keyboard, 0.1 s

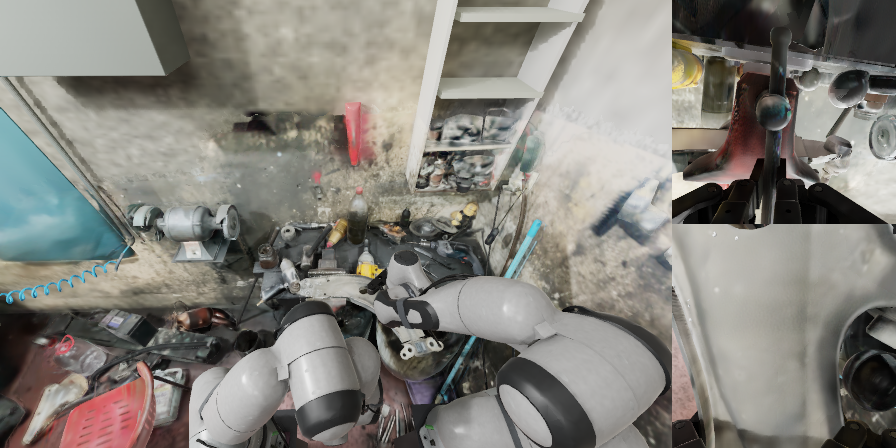R 193 963 399, 3 100 -7, 74 3 67, 85. L -67 979 385, -14 -3 99, -98 14 -13, 14. Camera 1088, -2 74 67, 100 2 0

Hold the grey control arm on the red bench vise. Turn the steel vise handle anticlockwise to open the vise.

R> x3 L> a9 f7 i1 q1 l9 x14
